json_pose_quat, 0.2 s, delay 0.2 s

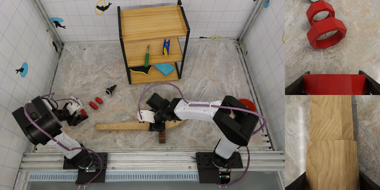R 168 2 34, 2 43 -90, 100 -1 1, 54. L 240 348 30, 40 -58 -70, -83 -56 -1, 61. Camera -179 5 951, 49 3 -87, 0 -100 -4
{"right": {"position": [0.168, 0.002, 0.034], "rotation": [0.150, -0.692, -0.688, -0.161], "gripper": 0.054}, "left": {"position": [0.240, 0.348, 0.030], "rotation": [0.175, 0.815, -0.435, 0.342], "gripper": 0.061}}

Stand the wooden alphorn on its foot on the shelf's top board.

{"right": {"position": [0.169, 0.003, 0.064], "rotation": [0.152, -0.689, -0.689, -0.167], "gripper": 0.041}, "left": {"rotation": [0.177, 0.815, -0.434, 0.341], "gripper": 0.054}}
